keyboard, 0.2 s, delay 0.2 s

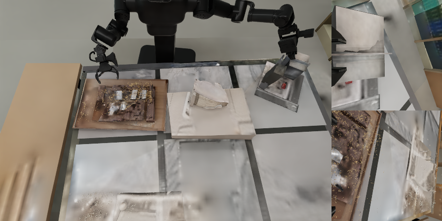R -359 1015 648, 20 58 -79, -96 -2 -26, 105. L 876 1024 881, 59 75 -31, -47 0 -88, 37. Camera 1256, 0 91 42, 100 0 0

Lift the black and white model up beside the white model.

L> d2 f3 s2 x29
